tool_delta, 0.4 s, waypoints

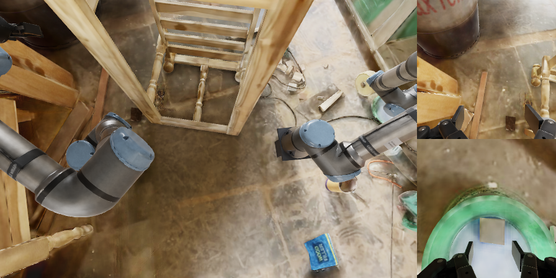R 1061 1156 415, 42 91 3, 7 0 -100, 60. L -595 624 474, -3 88 48, 99 -2 10, 88. Camera 1229, -1 98 20, 100 1 0

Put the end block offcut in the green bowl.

R379458364512486468505
